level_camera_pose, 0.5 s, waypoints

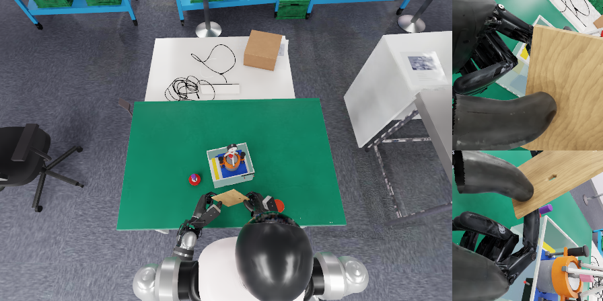R 61 1052 243, -97 -21 13, 7 26 96, 3, tips 35 139 86, 43 122 137, 30 99 79, 7 105 80, -18 110 73. L -43 1034 236, 95 25 20, 24 -15 -96, 9, tips 72 -132 83, 88 -116 129, 48 -91 76, 27 -99 79, 11 -103 74. Camera 1287, -2 91 42, 100 2 0
R515763311403479513507526596003t500500500i500500500m500500500r500500500l500500500 L489758309595525520524485404009t500500500i500500500m500500500r500500500l500500500

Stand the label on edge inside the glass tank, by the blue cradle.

R515763311403479513508526596028t500497516i501510506 L489758309595525520525485404000t498499494i499503498
